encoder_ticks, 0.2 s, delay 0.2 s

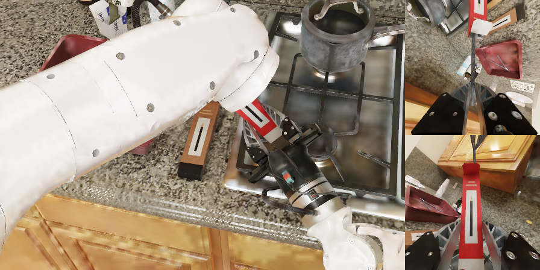R joints -16 -38 -22 -107 32 -16 -50, 556 -31 143, 82 53 20, 36 -76 53, 38. L joints -70 -86 52 -93 -36 25 -52, 563 90 331, 75 28 -60, -60 65 -46, 6. Camera -13 -19 839, 60 9 -79, 6 -100 -7
1864,1612,1801,830,2409,1861,1485,38,1247,1065,2640,994,1639,2331,1452,6

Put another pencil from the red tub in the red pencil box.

1864,1612,1801,830,2409,1861,1485,24,1302,1043,2605,959,1641,2419,1479,0
